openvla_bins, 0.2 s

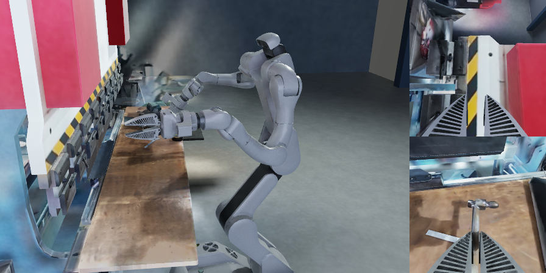R -286 -63 2358, -68 67 31, 8 -35 93, 11. L -258 -25 1347, -93 13 -34, 0 -94 -35, 30. Base. Camera 838, 0 -94 -34

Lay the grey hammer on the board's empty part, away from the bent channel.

128 135 111 128 128 130 0 128 128 128 128 128 128 68 128 128 128
